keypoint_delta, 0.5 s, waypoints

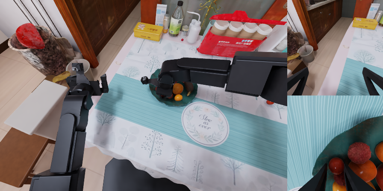R 95 533 312, 2 100 -1, 23 0 97, 29. L -213 428 341, -1 34 94, 100 0 1, 99. Base. Camera 568, 0 87 50, 100 0 0

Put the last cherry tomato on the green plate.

R569453513497500470515500526 L500500500496500500505500500 B500500500
